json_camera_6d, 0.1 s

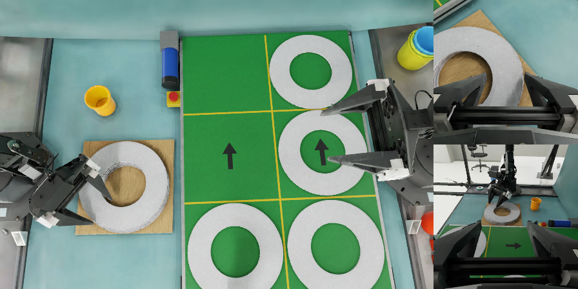R 179 -14 519, -99 10 11, -6 -96 26, 67. L -259 137 722, 57 59 57, -60 78 -21, 58. Camera 769, -1 -28 -96
{"right": {"position": [0.179, -0.014, 0.519], "rotation": [-0.131, -0.253, -0.958, -0.065, -0.963, 0.263], "gripper": 0.067}, "left": {"position": [-0.259, 0.137, 0.722], "rotation": [0.561, 0.219, -0.799, -0.596, 0.776, -0.206], "gripper": 0.058}}

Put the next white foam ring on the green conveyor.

{"right": {"position": [0.179, -0.014, 0.519], "rotation": [-0.130, -0.254, -0.958, -0.066, -0.962, 0.264], "gripper": 0.067}, "left": {"position": [-0.259, 0.140, 0.727], "rotation": [0.559, 0.217, -0.800, -0.600, 0.772, -0.209], "gripper": 0.058}}
